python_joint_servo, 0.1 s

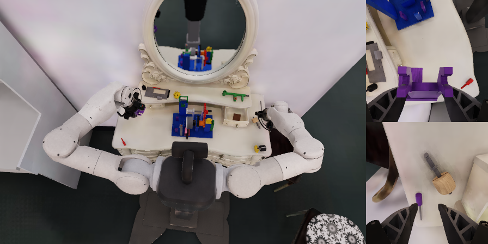R joints 22 -20 -50 -81 -68 -36 8, 495 -459 76, 43 -1 -90, 7 100 2, 35. L joints -69 -23 67 -113 -24 13 -67, 387 290 230, 19 -10 -98, -94 28 -21, 45. Camera -199 12 1242, 47 2 -88, 6 -100 1
right.servo_j([0.388, -0.345, -0.867, -1.420, -1.179, -0.627, 0.140])
right.gripper.move(0.035)
left.servo_j([-1.206, -0.408, 1.174, -1.980, -0.413, 0.232, -1.175])
left.gripper.move(0.045)

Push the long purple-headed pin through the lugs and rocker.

right.servo_j([0.373, -0.363, -0.870, -1.391, -1.185, -0.621, 0.117])
left.gripper.move(0.000)
